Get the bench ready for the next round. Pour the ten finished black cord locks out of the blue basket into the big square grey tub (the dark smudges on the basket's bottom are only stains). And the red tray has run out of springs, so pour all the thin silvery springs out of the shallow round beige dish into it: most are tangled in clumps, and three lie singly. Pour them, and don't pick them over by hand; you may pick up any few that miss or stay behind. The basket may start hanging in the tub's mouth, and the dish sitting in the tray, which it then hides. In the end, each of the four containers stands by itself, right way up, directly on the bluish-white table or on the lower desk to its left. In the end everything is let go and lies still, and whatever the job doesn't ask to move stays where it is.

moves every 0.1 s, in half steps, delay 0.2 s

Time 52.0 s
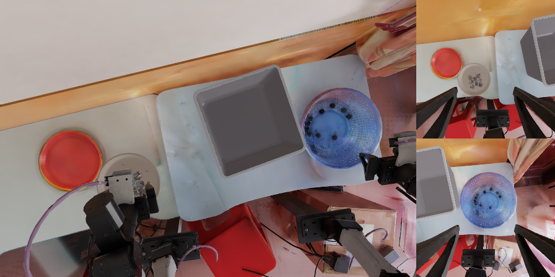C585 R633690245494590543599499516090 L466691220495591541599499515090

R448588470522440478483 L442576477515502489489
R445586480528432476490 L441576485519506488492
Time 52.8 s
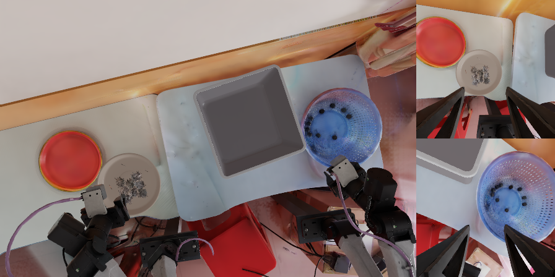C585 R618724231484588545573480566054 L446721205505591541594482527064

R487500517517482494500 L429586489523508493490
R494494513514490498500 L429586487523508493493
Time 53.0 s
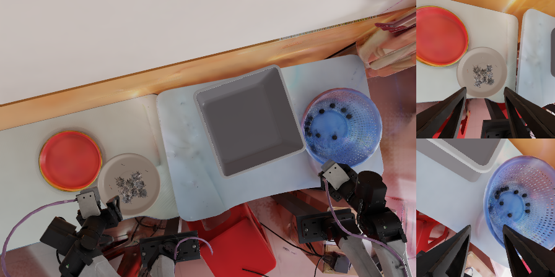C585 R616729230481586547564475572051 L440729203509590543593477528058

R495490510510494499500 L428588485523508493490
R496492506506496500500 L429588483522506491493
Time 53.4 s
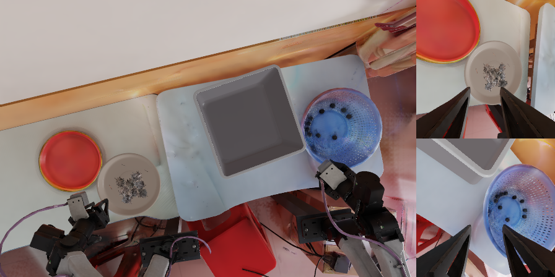C585 R615729231480584550560470574051 L430746197516587547590467529046

R497496503 L448532502518506503495
R498496501 L462518506516504503500
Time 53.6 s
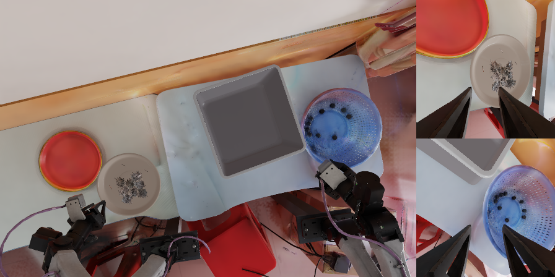C585 R615729231480584550559469574051 L425755194520585549588463529041

L480502511513504502500
L491494511513504500500
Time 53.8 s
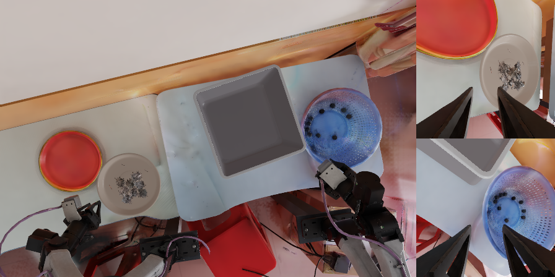C585 R615729232480584551559469574051 L421758193519584551589463527038

L494492513513502500500
L495492512512502498500
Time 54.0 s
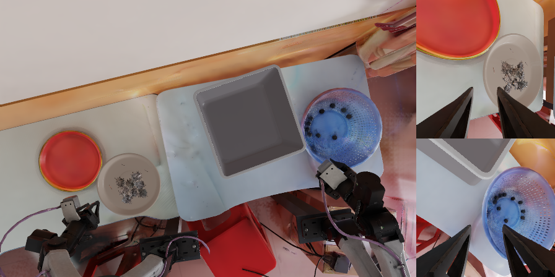C585 R615728232480583551559469574051 L420759193519584551589464527038

L497492511510502499500
L499492511510502497500
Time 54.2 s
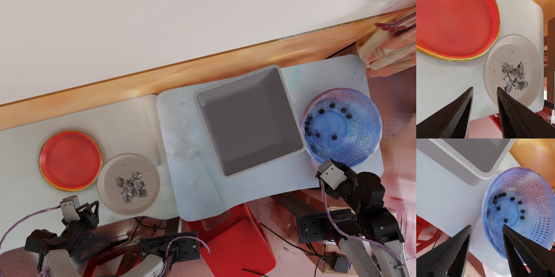C585 R615728232480583551559468574051 L419759193518584552590464526038

L501494510508500498500
L502496506505500496500
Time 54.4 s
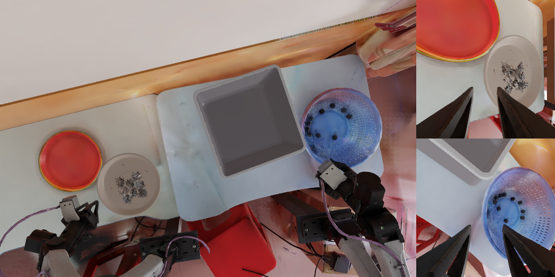C585 R615728232480583551559468574051 L419759193519583553590464525038

L503498503
hold
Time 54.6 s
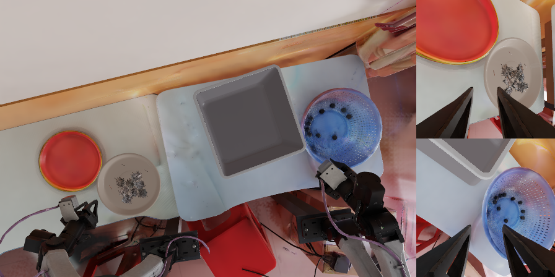C585 R615728232480583551559468574051 L419758194519582554590464524038

hold
hold
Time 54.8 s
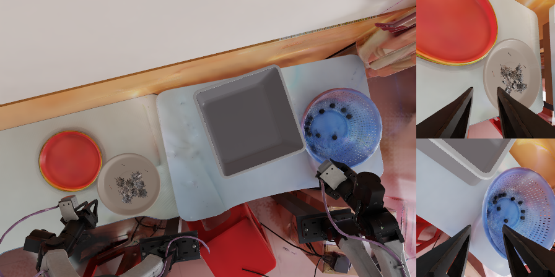C585 R615728232480583551559469574051 L419758194519581555590463524038

hold
hold
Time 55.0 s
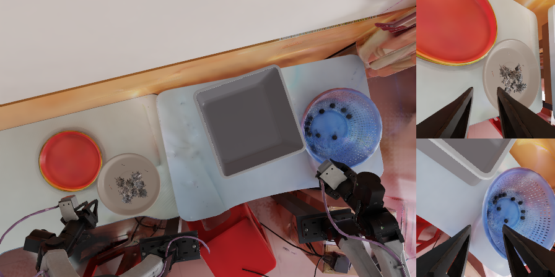C585 R615728232480583551559469574051 L419758194520581555589462524038

hold
R496514508 L501512504
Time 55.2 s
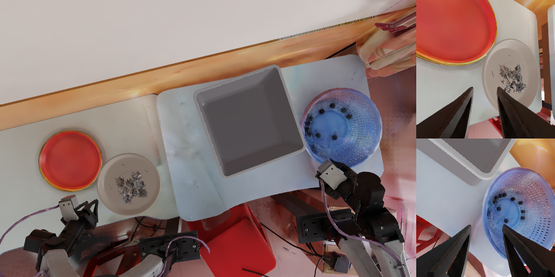C585 R615728232480583551559469574051 L419758194520581555589462524038

R494528514 L503526510
R490550526 L507546521
R486562536 L511562528
R484558543 L515562533
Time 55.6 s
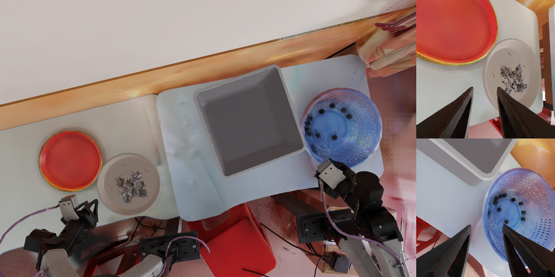C585 R614730232479583551558469575051 L419760195520581555589462524038

R486544547509504501500 L511556534
R489524545513506500500 L503540528
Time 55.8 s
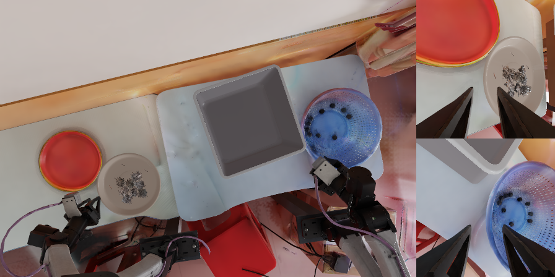C585 R613737233479586547557471577051 L420764197521581555589461523038

R495514542513506500500 L501530523
R498508532511506501500 L501522516
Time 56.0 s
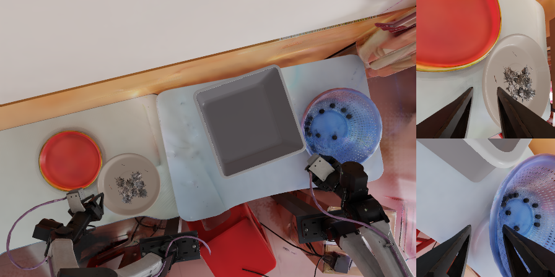C585 R612742235479586546557472577051 L421768199522581555589461523038

R503508522506506500500 L504518511
R505506515504506499500 L505514509
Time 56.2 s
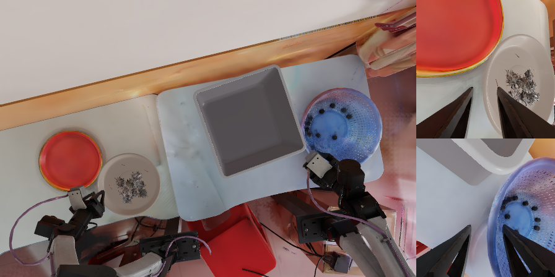C585 R611743238479585548557471577051 L421770200521581555589461523038

R506504511504506499500 L508512506
R506504506502506499460 L509510503500498500462
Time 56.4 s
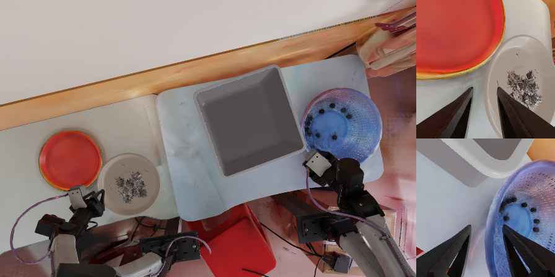C585 R610744239478584550557470576051 L421771201520581555589462524038

R508502506502506499460 L509508503500500500462
R508504504501506497468 L509508503499500498485
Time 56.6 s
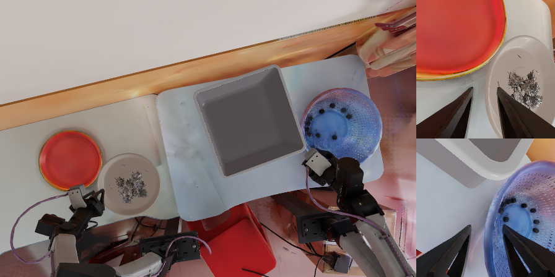C585 R610744239478584550557470576042 L421771201520581555589462524027

R507504502501504497487 L508508504
R507504502501504497488 L507508502
